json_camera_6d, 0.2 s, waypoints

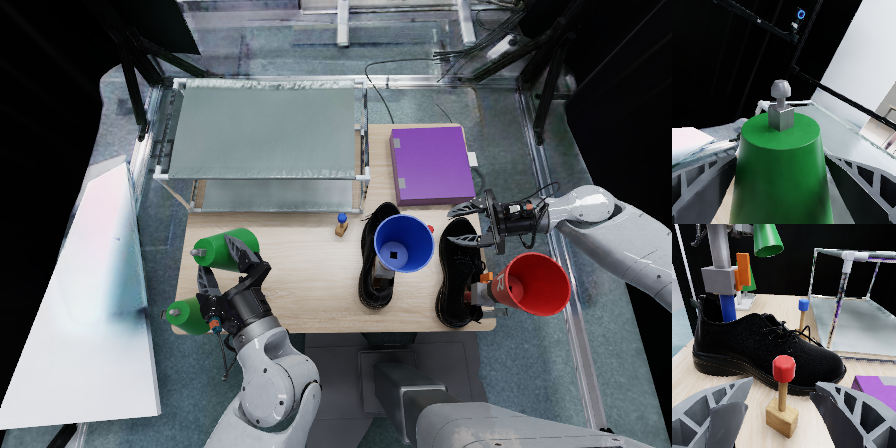R 270 8 712, -95 13 28, -4 -95 31, 49. L -214 51 554, -54 -73 42, 72 -66 -21, 62. Camera 792, 0 -32 -95
{"right": {"position": [0.270, 0.008, 0.712], "rotation": [-0.308, -0.284, -0.908, -0.042, -0.949, 0.311], "gripper": 0.049}, "left": {"position": [-0.214, 0.051, 0.554], "rotation": [-0.431, -0.191, -0.882, 0.720, -0.662, -0.208], "gripper": 0.062}}

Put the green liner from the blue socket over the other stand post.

{"right": {"position": [0.270, 0.008, 0.712], "rotation": [-0.307, -0.285, -0.908, -0.041, -0.949, 0.312], "gripper": 0.050}, "left": {"position": [-0.214, 0.072, 0.553], "rotation": [-0.382, -0.245, -0.891, 0.725, -0.677, -0.124], "gripper": 0.056}}
